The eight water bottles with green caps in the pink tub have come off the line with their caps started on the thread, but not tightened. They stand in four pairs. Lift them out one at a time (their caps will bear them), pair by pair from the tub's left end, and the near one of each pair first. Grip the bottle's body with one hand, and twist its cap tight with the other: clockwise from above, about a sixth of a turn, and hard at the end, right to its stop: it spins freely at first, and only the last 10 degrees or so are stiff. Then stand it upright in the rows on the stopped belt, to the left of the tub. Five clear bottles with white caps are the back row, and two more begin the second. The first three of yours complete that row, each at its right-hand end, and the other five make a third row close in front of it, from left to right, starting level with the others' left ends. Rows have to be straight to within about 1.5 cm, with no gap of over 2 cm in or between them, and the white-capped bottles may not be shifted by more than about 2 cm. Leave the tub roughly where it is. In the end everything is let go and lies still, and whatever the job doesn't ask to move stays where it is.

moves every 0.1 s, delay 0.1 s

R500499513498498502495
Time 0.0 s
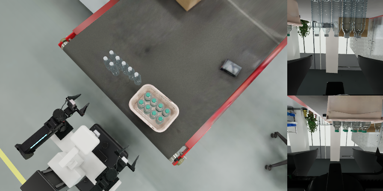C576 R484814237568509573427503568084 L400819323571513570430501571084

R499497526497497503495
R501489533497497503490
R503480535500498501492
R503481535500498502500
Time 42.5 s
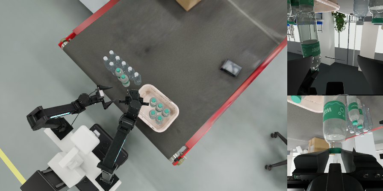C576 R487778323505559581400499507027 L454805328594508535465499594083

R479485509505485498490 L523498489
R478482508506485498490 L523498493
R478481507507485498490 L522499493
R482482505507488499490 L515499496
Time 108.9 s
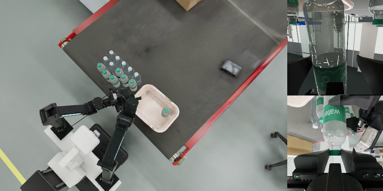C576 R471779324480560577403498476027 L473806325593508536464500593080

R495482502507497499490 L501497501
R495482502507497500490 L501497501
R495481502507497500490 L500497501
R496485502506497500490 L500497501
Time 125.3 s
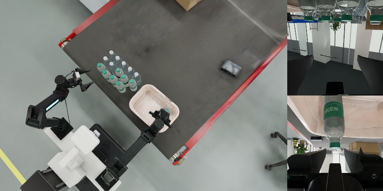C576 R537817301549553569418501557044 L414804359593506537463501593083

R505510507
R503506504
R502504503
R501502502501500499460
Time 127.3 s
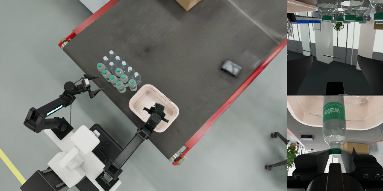C576 R527804307540558571413499549027 L429804348594506534465500594083

R481445511505493495490 L519501486
R486451510507494495490 L512501492
R485453509507494495490 L512501492
R484452509505494496490 L516501489
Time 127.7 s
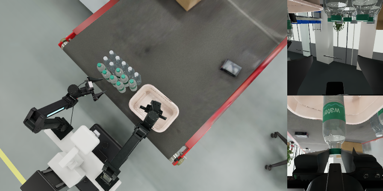C576 R521793309534558574410499543027 L436804343593507535465500594083

R481447510505493496490 L520500486
R486455509506494495490 L512499493
R481465510505492496490 L513497493
R475468512504489497490 L517497490
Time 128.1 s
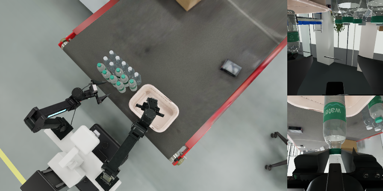C576 R514783311529558576407499537027 L442805338593508535465500594083

R469462515505487497490 L521498486
R477467512506490497490 L512497493
R476476514506488497490 L513497493
R472482516505486497490 L518497489
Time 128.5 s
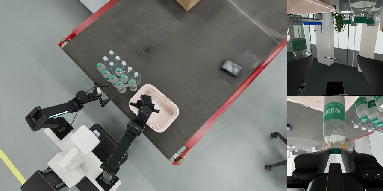C576 R505777315519558579403498525027 L449805334593508535465500594083

R469483517505485497490 L521497486
R465481518506484497490 L521497486
R462481520507482497490 L522497487
R465481519507483497490 L520497487
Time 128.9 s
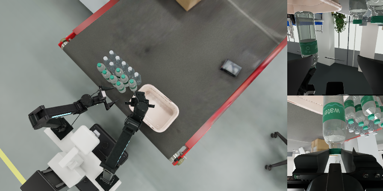C576 R494778320506560580400498509027 L457806328593508535465499594083

R466482515506484498490 L521497491
R467483511506485498490 L522497495
R469482509506485498490 L520497496
R476481508507488498490 L514497498
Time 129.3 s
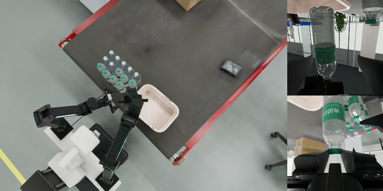C576 R482779325492560580400498491027 L466805324593508535465499594083

R481481503507490498490 L511498501
R484481499507492498490 L509499504
R484482497507493499490 L508499504
R485480498507493499490 L507499503
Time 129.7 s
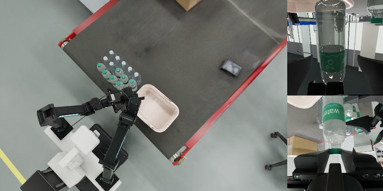C576 R476780325484560579402498482027 L470805324593508535465499593083

R486477500508493498490 L505500502
R487478499508494498490 L505500502
R487478499507494499490 L505499502
R488479499507494499490 L505500502
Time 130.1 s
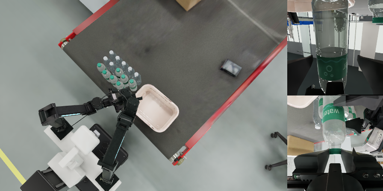C576 R473780324481560578402498478027 L472805325593507536464499593083

R490480499507494499490 L504501502
R493480500507496499490 L502501501
R494480501507496499490
R494480501507497499490
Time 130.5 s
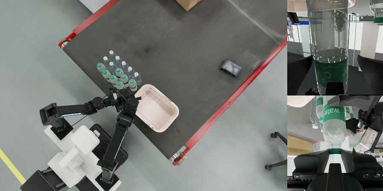C576 R471779324479560577403498476027 L473805325593507536464499593083

R494480501507497499490
R495480501507497499490
R496483502506497499490
R498489501504498499490
R500494500
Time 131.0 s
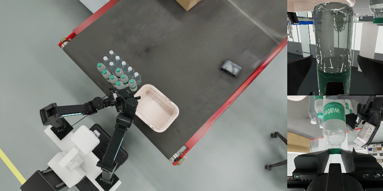C576 R470776324477556580404499473027 L473805325593507536464499593083

R500497500
hold
hold
L500499500500500500460
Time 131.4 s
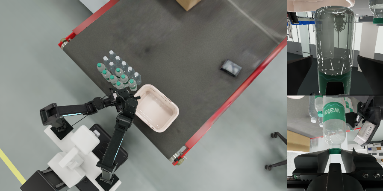C576 R470775324477555580404500473027 L473805325593507536464499593083

L500499500500500500460
L500500500500500500460
L500500501500500500460
L500500500500500500460
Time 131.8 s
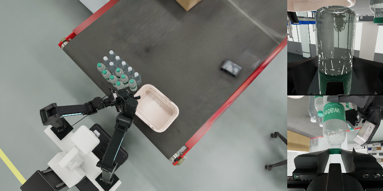C576 R470775324477555580404500473027 L473805325593507536464499593057

L500500500500500500460
R501500500500505500490 L500500501500498500490
R501500500500509500490 L500500501500496500490
R502500501500515500490 L499501502500493500490
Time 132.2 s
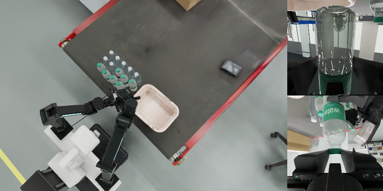C576 R470774324480555581403501475027 L474805325593507537463499593057

R502501502500518501490 L499502503500491501490
R503502502500520501490 L499503503500490501490
R503502501500521501490 L499503503500490501490
R503502501500521501490 L499503502500490501490
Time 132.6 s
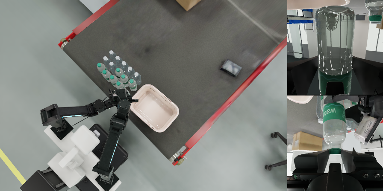C576 R470774324497555584400501496027 L473804325588506546454499589057

R503501501500521501490 L499503502500490501490
R503502500500521501490 L499503502500490501490
R504502500500522500490 L499503501500490501490
R504502499500522500490 L499503501500490502490
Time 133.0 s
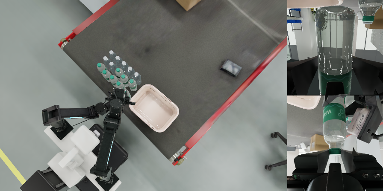C576 R470774324518555582402501520027 L473804326582506557443500582057

R504502499500522500490 L499503501500490502490
R505502499500521500490 L499504502500491502490
R506503498500522501490 L498505502500491503490
R505503498500519502490 L497505502501492503490
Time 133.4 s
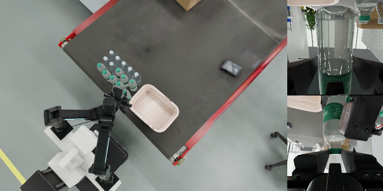C576 R470774324535555576409503541028 L473804326576505565435501576057

R504503498500515501490 L497504502501493503490
R503503498500510501490 L498504502501496503490
R503503498500507500490 L499504501501498503490
R503503498500506500490 L500504501
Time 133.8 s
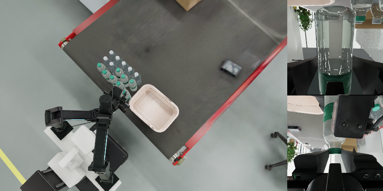C576 R470774324543555572414502550028 L473804326571506570430500571057

R503503498500505500490 L500504501
R503503498500505499490 L499504501
R503502499500504499490 L499503501
R502502499 L499503501
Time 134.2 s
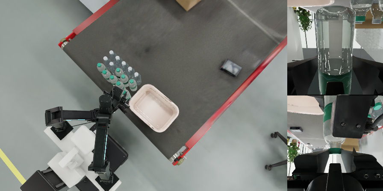C576 R471774324545555570415501553028 L473804326571506570430499571057

R502502499 L499502501
R502501499 L499502501
hold
hold
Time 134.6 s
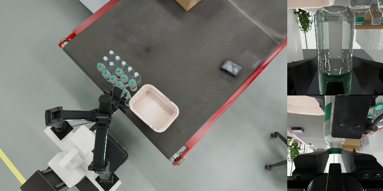C576 R471775324546555570416501554028 L473805326571507570430499571057

hold
hold
hold
hold
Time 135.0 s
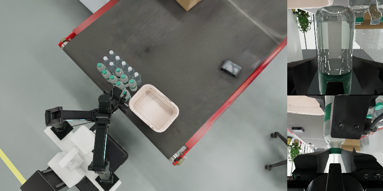C576 R470775324546555570416501554028 L472805327570507571429498570057

hold
L501500499500500499528
L501500499500500499528
L501499499499501499522
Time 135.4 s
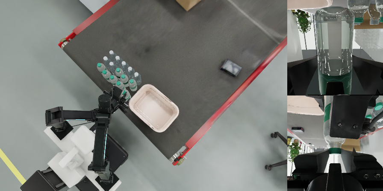C576 R470775324546555570416501554027 L472806327570507571429497570070

L501495498499501497505
L501495499499501497500
L501496499
L501497499
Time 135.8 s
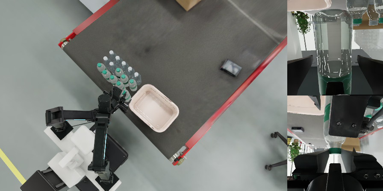C576 R470775324546555570416502554027 L472806327570508571429497570083

R507500508500495500490 L495498494499505499500
R513500517500491500490 L490499490500510500500
R509501522500485500490 L478499493500514500500
R498503522500481500490 L469500498500517500500
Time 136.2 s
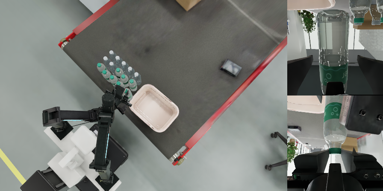C576 R474775327542555572413502549027 L469805324576508565435498576083

R491502516501485500490 L478498501500512499500
R487500514502487501490 L482498507501508499500
R488499514502487500490 L477500513501507500500
R488502515501485500490 L470499520501506500500
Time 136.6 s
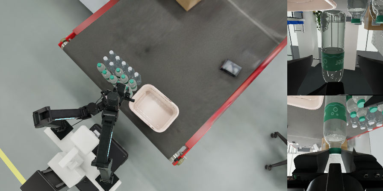C576 R473776332529556578406502534027 L459805326584507554446500584083

R491501511501489500490 L480499512501505500500
R490499510502489501490 L481501510500506501500
R489498512502487501490 L476502513500506501500
R488499514502485501490 L470501519500506501500
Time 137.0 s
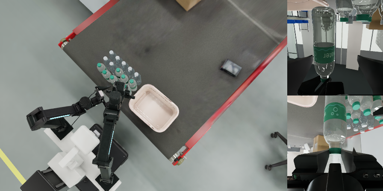C576 R471777334521556580403503523027 L451804331587506549451500587083

R489501511502489501490 L481502510500505501500
R491513506501493501490 L481502509500506501500
R495523504501496501490 L475502514501507501500
R496528503501497501490 L470502519501507501500
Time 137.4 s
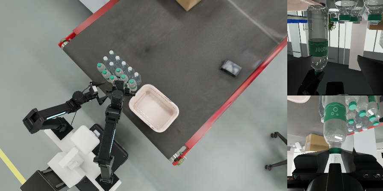C576 R469781337512556582401503512027 L440804339589506544455501590083

R496515503502498501490 L481502509500506501500
R496514504504498500490 L485501506500505501500
R496520504505498500490 L483501508500505501500
R496530504504497501490 L478501513500505501500
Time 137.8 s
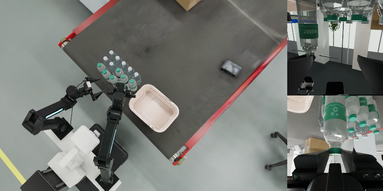C576 R469790337511557581401503512027 L432804344592506540460501592083

R496521504502497501490 L487500508501504500500
R496519504502498501490 L496500501
R497519506504498500490 L501499498
R497525505503498501490
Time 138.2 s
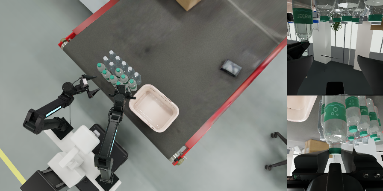C576 R469802337511556582401503512027 L426804348593506537463501593083

R496524503502498501490
R496512504502498501490
R497508505503498501490
R497508505503498501490
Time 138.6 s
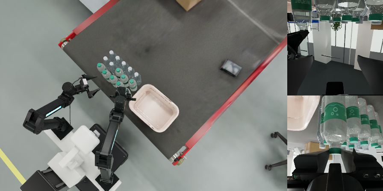C576 R469811337511556582401503512027 L426804348593506537463500593083

R497510504502498501490
R496511503
R497509503
R497507503502498501490
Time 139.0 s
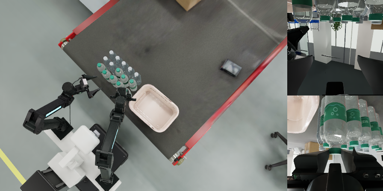C576 R469815337512555583401503512028 L426804348593506537463500593083

R497507503502498501490
R497508503501498501490
R496506503
R496503503501497501490
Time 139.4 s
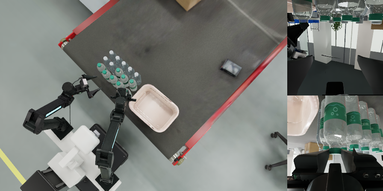C576 R469817337512555583401503512028 L426804348593506537463500593083

R497501503501497501490
R496500503502498501490
R496501503
R496500503
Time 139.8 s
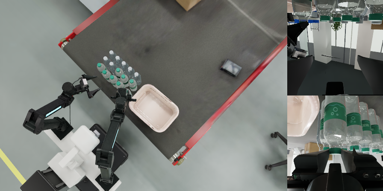C576 R469818337512555583401503512028 L426804348593506537463500593083

R496500503
R496500502
R498500501
hold
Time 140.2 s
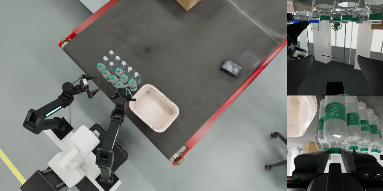C576 R468818337510554583401502510028 L426804348593506537463500593083

hold
hold
hold
R501503505
R502505511
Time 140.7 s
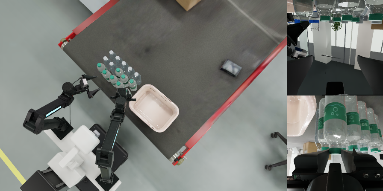C576 R468818338510554584401502510028 L426804348593506537463500593083

R502508510
R501509505
R500506502
R500505501
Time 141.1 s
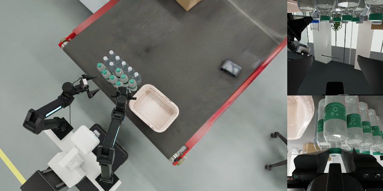C576 R468821340510554583401502510028 L426804348593506537463500593083

R500505500
R500505500
R499506499498499500518
R499506499498499500518
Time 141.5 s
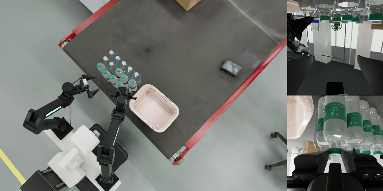C576 R468821341510553584401502510029 L426804348593506537463500593083

R500506498498500500514
R500515494494500501500
R500517493494500501500
R500514495495500501500
